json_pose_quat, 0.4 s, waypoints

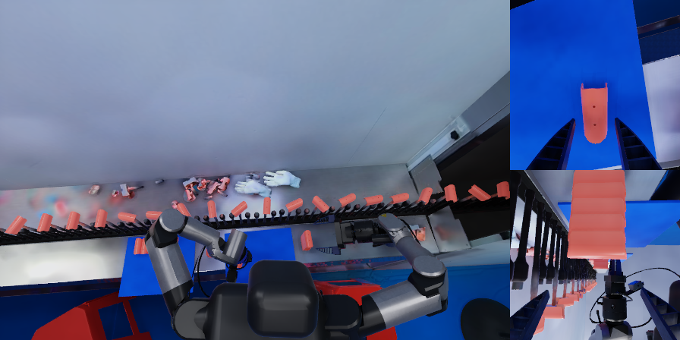R 302 -231 172, 0 85 -53, -100 -3 -5, 101. L 218 114 57, 0 0 -100, 14 99 0, 43. Camera 58 26 1291, 45 2 -89, 2 -100 -1
{"right": {"position": [0.302, -0.231, 0.172], "rotation": [0.354, -0.636, 0.599, 0.332], "gripper": 0.101}, "left": {"position": [0.218, 0.114, 0.057], "rotation": [0.001, -0.068, -0.998, 0.000], "gripper": 0.043}}

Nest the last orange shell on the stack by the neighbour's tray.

{"right": {"rotation": [0.354, -0.636, 0.599, 0.333], "gripper": 0.102}, "left": {"position": [0.218, 0.114, 0.032], "rotation": [0.000, -0.071, -0.998, -0.001], "gripper": 0.042}}
